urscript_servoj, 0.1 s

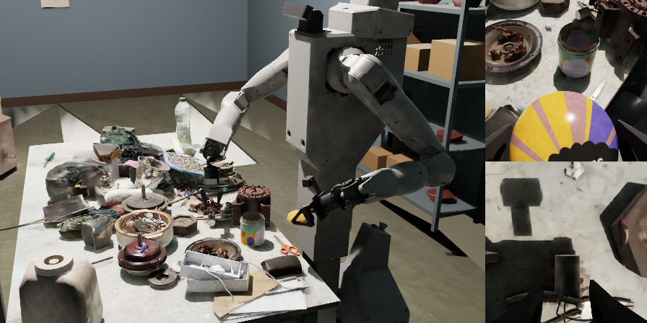R joints -36 -47 71 107 -30 -49 21, 454 -48 61, 14 44 -89, 95 -31 0, 39. L joints -43 10 33 -130 -6 15 76, 260 311 162, 50 -65 -57, -78 -62 1, 87. Camera 967 1698 912, -32 -88 -34, -94 34 0
servoj([-0.6357, -0.8204, 1.2476, 1.8694, -0.5253, -0.8618, 0.3728]) # right
rq_move(144) # right
servoj([-0.7527, 0.1673, 0.5810, -2.2644, -0.0967, 0.2616, 1.3198]) # left
rq_move(9) # left

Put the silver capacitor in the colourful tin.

servoj([-0.6303, -0.8174, 1.2550, 1.8544, -0.5179, -0.8461, 0.3683]) # right
rq_move(125) # left
